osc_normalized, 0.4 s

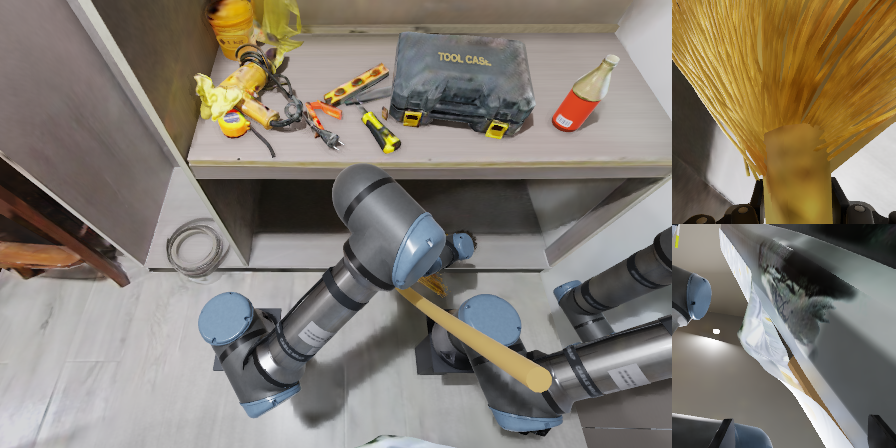R -170 -362 -294, -46 84 29, -87 -35 -34, 88. L 304 -113 -481, 22 62 -75, -79 -33 -51, 45. Camera -193 35 622, 50 1 -87, 1 -100 -1

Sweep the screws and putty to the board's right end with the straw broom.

[0.000, 0.000, 0.000, 0.000, 0.000, 0.000, -1.00, 0.034, -0.142, -0.006, 0.010, 0.013, -0.025, 0.88]
